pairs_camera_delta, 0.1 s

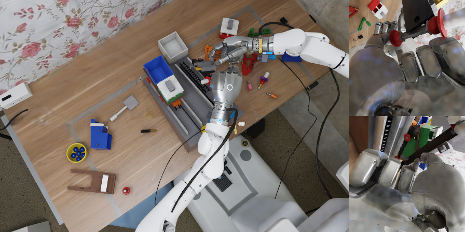R 144 -199 1050, -69 72 9, 38 46 -80, 6, tips -54 -154 231, -54 -167 232, -29 -143 139, -8 -143 134, 11 -149 126. L 191 -151 1006, -8 -48 87, -3 -87 -49, 11, tips -59 157 217, -60 178 219, -33 153 124, -12 156 120, 8 161 112. Camera 1205, 0 -24 -97

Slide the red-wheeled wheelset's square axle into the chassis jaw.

R: position x=-4 y=+8 z=-9 rotation rx=-0.9 ry=-1.2 rz=-0.7 grip=-6 thumb thumb_x=+0 thumb_y=+0 thumb_z=+0 | L: position x=-4 y=+0 z=+4 rotation rx=-0.4 ry=-0.1 rz=-0.4 grip=-11 thumb thumb_x=+0 thumb_y=-1 thumb_z=+0
